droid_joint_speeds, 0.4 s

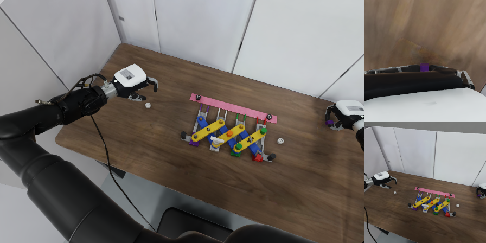R joints -50 -40 48 55 -34 -14 9, 603 -354 26, -7 16 -99, 92 39 0, 13, tips -44 141 165, -41 169 163, -39 122 101, -55 121 97, -76 122 92. L joints -41 79 -75 9 7 -15 23, 445 354 132, 13 -34 -93, 74 -60 32, 38, tips 30 129 177, 28 183 175, 27 120 107, 46 120 106, 67 124 106. Camera 56 99 807, 42 13 -90, 31 -95 0

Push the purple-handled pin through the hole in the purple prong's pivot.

[0.10, -0.34, -0.07, -1.36, 0.18, 0.43, 0.58, 1.00, 0.000, 0.000, 0.000, 0.000, 0.000, 0.000, 0.000, 0.000, 0.000, 0.000, 0.000, 0.000, 0.000, 0.000, 0.000, 0.00, 0.00, 0.00, 0.00, 0.00, 0.00, 0.00, 0.53, 0.000, 0.000, 0.000, 0.000, 0.000, 0.000, 0.000, 0.000, 0.000, 0.000, 0.000, 0.000, 0.000, 0.000, 0.000]
